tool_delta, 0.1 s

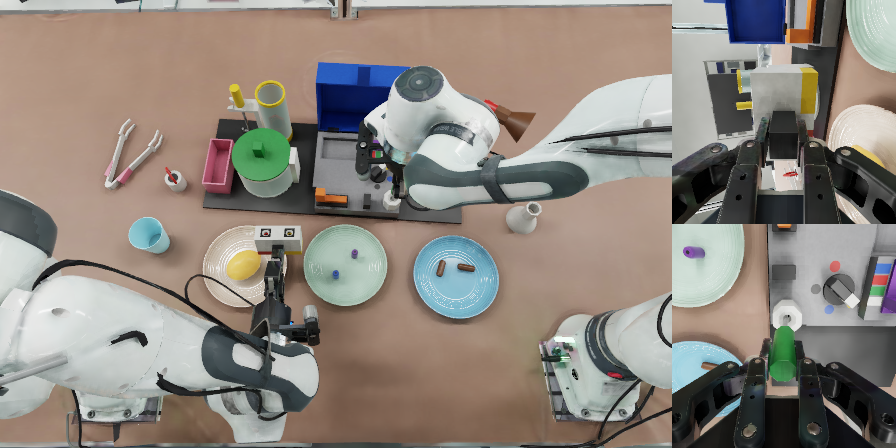R 130 877 413, 4 100 0, 6 0 100, 22. L -134 885 247, 1 26 97, 0 97 -26, 22. Camera 1034, -1 94 34, 100 1 0

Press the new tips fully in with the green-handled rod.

R504503521499498501478 L500500500500500500478
